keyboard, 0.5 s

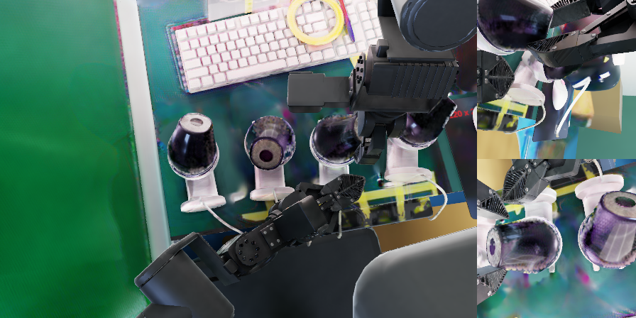R 197 716 171, 7 99 -7, 6 7 100, 60. L 193 750 92, 81 36 47, 50 0 -87, 0. Camera 832, 0 98 17, 100 0 0

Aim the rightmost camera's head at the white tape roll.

R> d1 r1 s3 i1 e6 l1 x11 L> a2 f5 s1
